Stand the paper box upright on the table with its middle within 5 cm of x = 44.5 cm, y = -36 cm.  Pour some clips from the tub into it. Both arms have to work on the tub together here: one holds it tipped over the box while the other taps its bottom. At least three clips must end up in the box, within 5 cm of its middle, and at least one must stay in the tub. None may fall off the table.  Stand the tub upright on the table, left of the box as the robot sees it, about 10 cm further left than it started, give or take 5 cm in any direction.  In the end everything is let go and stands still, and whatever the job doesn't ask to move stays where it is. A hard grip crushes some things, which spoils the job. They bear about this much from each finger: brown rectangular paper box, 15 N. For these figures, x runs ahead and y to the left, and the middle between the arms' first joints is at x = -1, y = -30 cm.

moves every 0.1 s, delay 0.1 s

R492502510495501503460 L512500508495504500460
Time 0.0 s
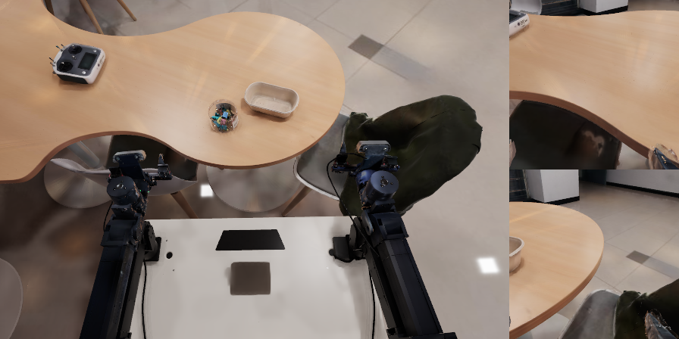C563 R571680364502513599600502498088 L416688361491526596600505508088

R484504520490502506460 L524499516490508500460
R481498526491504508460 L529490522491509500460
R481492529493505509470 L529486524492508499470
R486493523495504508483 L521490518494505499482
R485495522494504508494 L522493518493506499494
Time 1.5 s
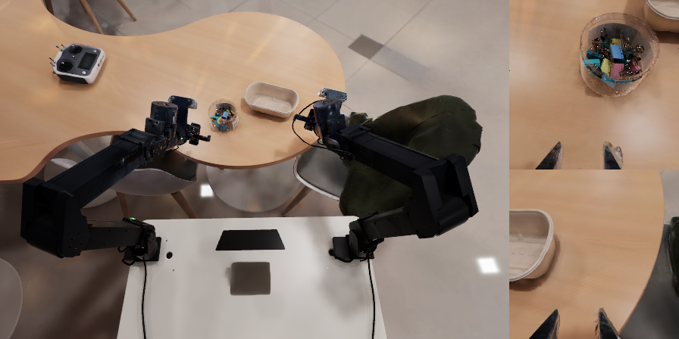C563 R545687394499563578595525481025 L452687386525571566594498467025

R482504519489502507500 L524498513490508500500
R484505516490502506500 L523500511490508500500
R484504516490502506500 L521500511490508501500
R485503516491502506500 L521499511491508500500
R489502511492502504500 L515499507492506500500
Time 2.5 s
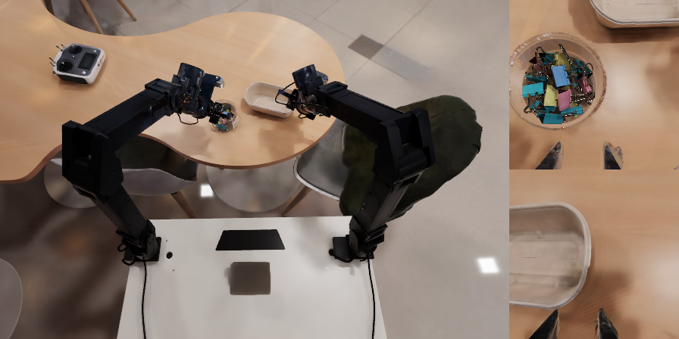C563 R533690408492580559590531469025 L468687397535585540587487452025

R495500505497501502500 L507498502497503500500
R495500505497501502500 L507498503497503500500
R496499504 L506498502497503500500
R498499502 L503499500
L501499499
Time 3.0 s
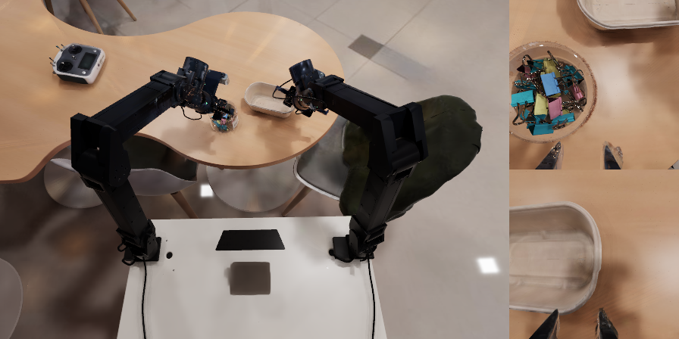C563 R530691410491583556589532467025 L471687399536586535585484450025

R499498501
R499498501 L500498499
R500498500
R500498500
hold
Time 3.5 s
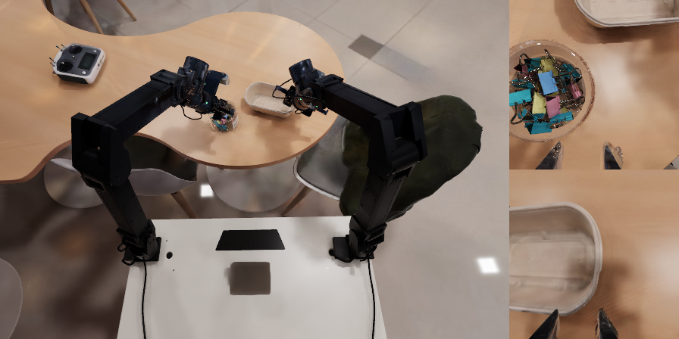C563 R530691410491583555589532466025 L471687399537587534585484449025

hold
hold
hold
R503506506 L505506504
R506513513499499500500 L510513508
R507521520 L515523512
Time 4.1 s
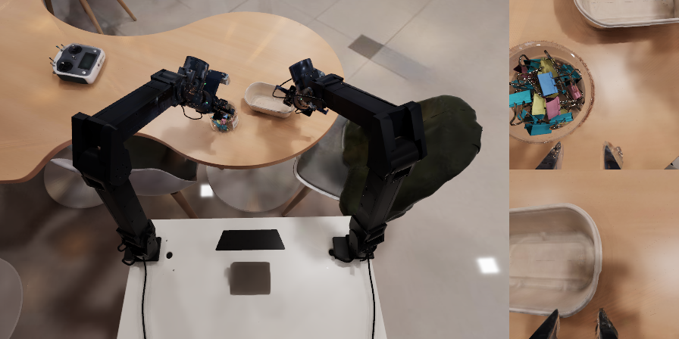C563 R531692411491583555588532466025 L472688399537587534585484449025

R507522521 L516525512500498500500
R504519519 L514522512
R502510513 L508512509
R500508510 L505510508
R499509510 L505510508
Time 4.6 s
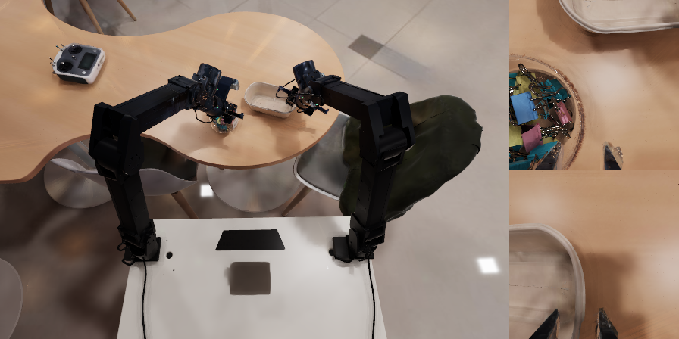C563 R533701418491584554588532466025 L478697403537587533585483449025

R499511509 L506513507
R499509508 L505511506
R499506507 L504508506
R500504505 L503505504
R500505505 L503506504
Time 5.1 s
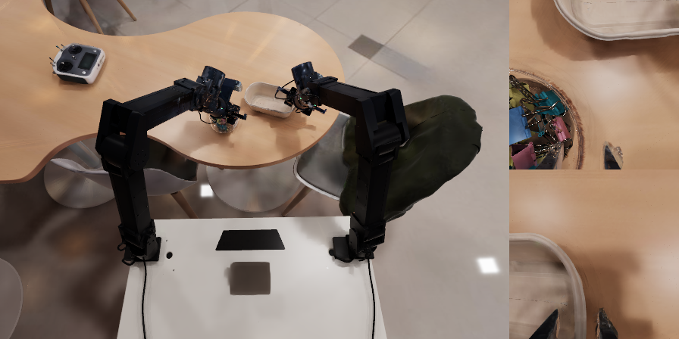C563 R533705421491584554588532466025 L480701405537587533585483449025

R499506506 L503507504
R499507506 L503508504
R499505505 L502506504
R500502503 L501504503
R500500502 L501502502
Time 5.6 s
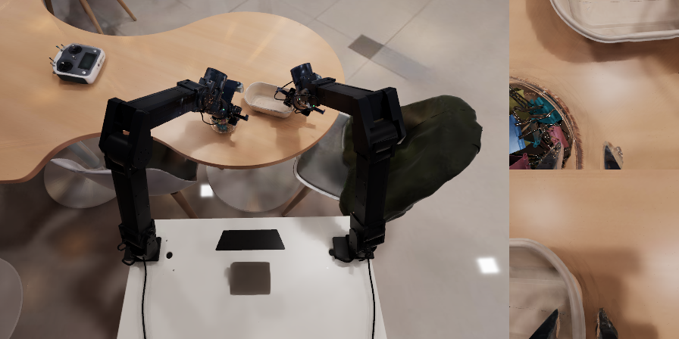C563 R533707423491584554588532466025 L481703406537587533585483449025

R500500502501499500481 L501501502501499500475
R501500502501499500481 L500502502501499500475
R501500502501499500492 L500502502501499500488
hold
hold
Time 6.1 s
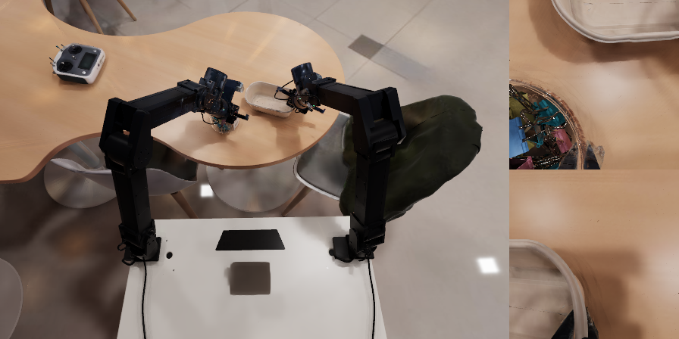C563 R533707423490583555589532467004 L481703407537586535585484450004

hold
hold
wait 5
L499492499
L499482499
R499498498 L498469500497498498497
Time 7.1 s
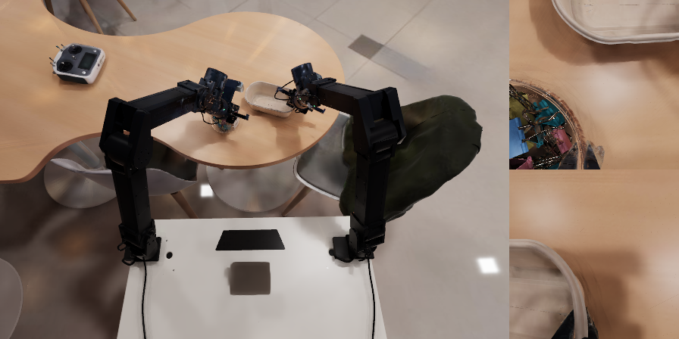C563 R533707423490583555589532467004 L481703407537586534585484450004

R499496497 L498456504497497495497
R499494496 L498453505498496494497
R493493483 L497454503497495492497
R487491471 L498455501495495491497
R487492477 L498464501496496493497
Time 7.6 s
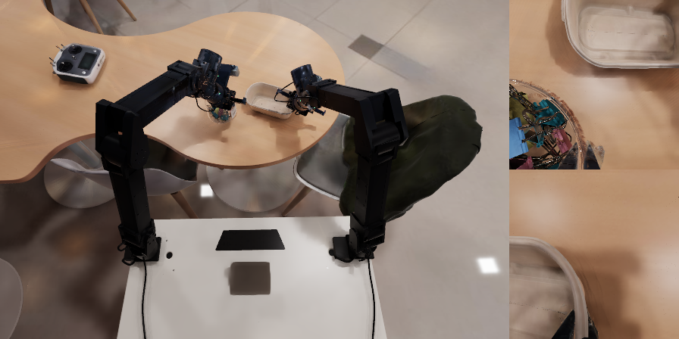C563 R532706419490584554589531467004 L480688409540586532587476457004

R487495479 L500473500496496492497
R488499474 L502479499494495490497
R489499480 L502482500496496492497
R493501492 L502482502496495491497
R499503498 L503481501495494490497
